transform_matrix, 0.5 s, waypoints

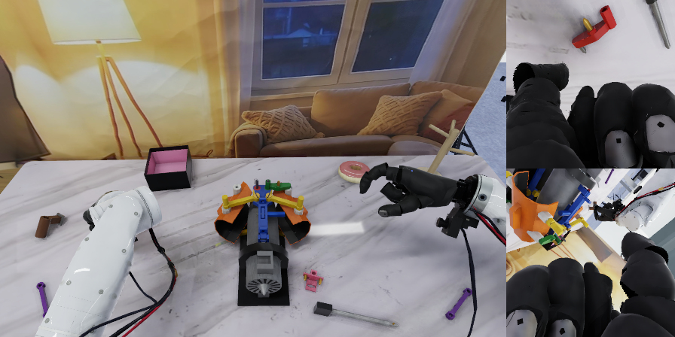R 446 -237 263, -34 85 -39, -94 -33 8, 42, tips -62 -105 192, -51 -158 205, -50 -116 104, -25 -109 113, -14 -106 108. L 513 325 96, 28 -6 -96, 29 96 2, 22, tips -18 122 206, -7 141 205, -23 116 122, -2 109 119, 11 106 111. Camera 88 -19 703, 71 2 -70, 1 -100 -2
right matrix: 0.063 -0.939 -0.338 0.446 -0.397 -0.335 0.854 -0.237 -0.916 0.080 -0.394 0.263; gripper: 0.042; thumb: -0.062 -0.105 0.192; index: -0.051 -0.158 0.205; middle: -0.050 -0.116 0.104; ring: -0.025 -0.109 0.113; little: -0.014 -0.106 0.108
left matrix: -0.915 0.292 0.280 0.513 0.286 0.956 -0.064 0.325 -0.286 0.022 -0.958 0.096; gripper: 0.022; thumb: -0.018 0.122 0.206; index: -0.007 0.141 0.205; middle: -0.023 0.116 0.122; ring: -0.002 0.109 0.119; little: 0.011 0.106 0.111

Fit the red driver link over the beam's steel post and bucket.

right matrix: 0.062 -0.939 -0.339 0.446 -0.396 -0.335 0.855 -0.237 -0.916 0.081 -0.392 0.263; gripper: 0.045; index: -0.051 -0.157 0.205
left matrix: -0.927 0.244 0.286 0.507 0.235 0.970 -0.069 0.340 -0.294 0.003 -0.956 0.052; gripper: 0.025; index: -0.007 0.140 0.205
